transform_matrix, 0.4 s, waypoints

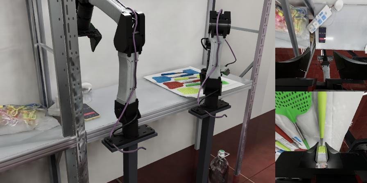R 184 -386 27, -2 2 -100, -98 21 2, 23. L 279 281 303, 47 2 -88, 2 -100 -2, 87. Camera -787 749 580, 76 -53 -38, -57 -82 0
right matrix: -0.214 -0.977 -0.016 0.184 -0.977 0.213 0.021 -0.386 -0.017 0.020 -1.000 0.027; gripper: 0.023
left matrix: 0.883 0.015 0.468 0.279 0.006 -1.000 0.021 0.281 0.469 -0.016 -0.883 0.303; gripper: 0.087

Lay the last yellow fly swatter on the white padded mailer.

right matrix: -0.208 -0.978 -0.021 0.183 -0.978 0.207 0.026 -0.384 -0.021 0.026 -0.999 0.071; gripper: 0.024
left matrix: 0.883 0.015 0.469 0.279 0.005 -1.000 0.022 0.281 0.469 -0.017 -0.883 0.303
